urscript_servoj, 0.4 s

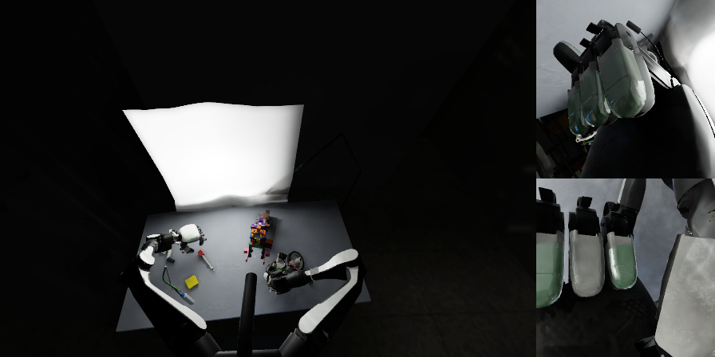R joints -35 -71 27 130 58 83, 297 -158 71, 26 -80 -54, -3 -56 83, 30, tips 44 98 65, 48 46 73, 19 76 -1, 32 72 -13, 47 73 -29. L joints 69 -57 100 44 -68 11, 405 324 54, -33 -31 -89, 66 -75 1, 34, tips 14 -101 67, 19 -44 73, 9 -76 -4, 27 -74 -14, 44 -77 -30. Camera -43 -41 1200, 63 -2 -78, -2 -100 1
servoj([-0.6133, -1.2322, 0.4746, 2.2635, 1.0166, 1.4543]) # right
rq_move(175) # right
set_thumb([0.044, 0.098, 0.065]) # right
set_index([0.048, 0.046, 0.073]) # right
set_middle([0.019, 0.076, -0.001]) # right
set_ring([0.032, 0.072, -0.013]) # right
set_little([0.047, 0.073, -0.029]) # right
servoj([1.2106, -0.9976, 1.7488, 0.7624, -1.1865, 0.1953]) # left
rq_move(162) # left
set_thumb([0.014, -0.101, 0.067]) # left
set_index([0.019, -0.044, 0.073]) # left
set_middle([0.009, -0.076, -0.004]) # left
set_ring([0.027, -0.074, -0.014]) # left
set_little([0.044, -0.077, -0.030]) # left

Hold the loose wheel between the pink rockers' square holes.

servoj([-0.6542, -1.1920, 0.4925, 2.2457, 0.9509, 1.4411]) # right
rq_move(160) # right
set_thumb([0.044, 0.097, 0.065]) # right
rq_move(146) # left
